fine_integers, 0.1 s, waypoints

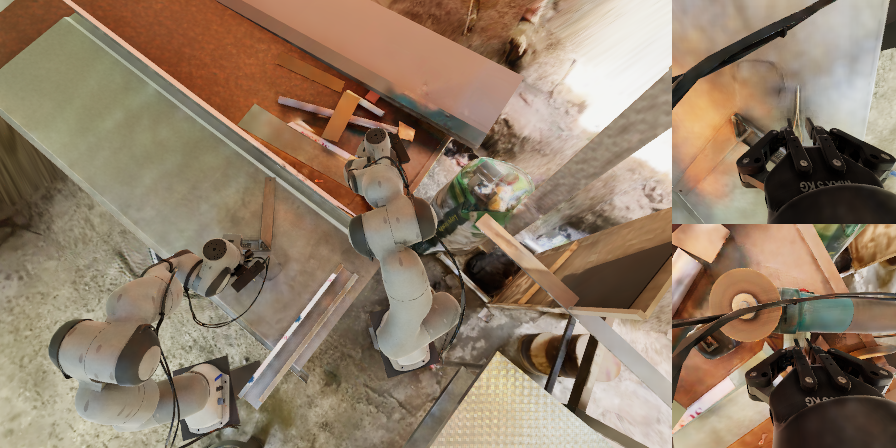R 592 -491 14, -4 -18 -98, -100 -7 5, 14. L 369 141 35, 0 0 -100, -46 89 0, 28. Camera 51 -142 1450, 26 -7 -96, -27 -96 0
59195,-49141,1396,21857,-20237,1393,1422,36855,14060,3469,-7485,30499,0,2787

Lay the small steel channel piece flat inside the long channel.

59289,-48957,810,21948,-20342,-25,5389,36880,14203,2996,-7483,30487,16,2787
